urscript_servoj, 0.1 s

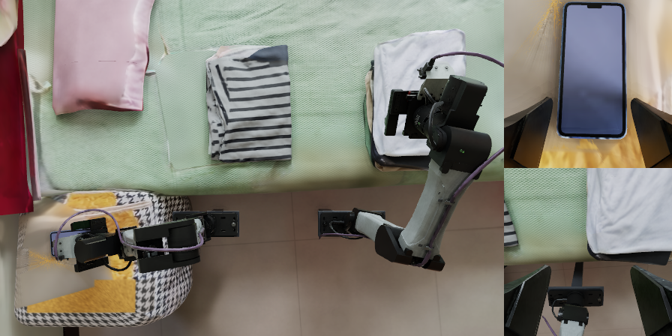R joints -11 85 111 -87 -5 -10, 272 -277 298, 50 -1 -87, 0 -100 1, 87. L joints 99 86 24 29 2 1, -50 583 16, -9 84 -54, 99 11 1, 86. Camera 112 85 1138, 6 0 -100, 0 -100 0
servoj([-0.1960, 1.4751, 1.9421, -1.5224, -0.0838, -0.1817]) # right
rq_move(0) # right
servoj([1.7248, 1.5030, 0.4271, 0.5029, 0.0393, 0.0154]) # left
rq_move(2) # left

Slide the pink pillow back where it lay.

servoj([1.7201, 1.4542, 0.4476, 0.4379, 0.0356, 0.0138]) # left
rq_move(0) # left
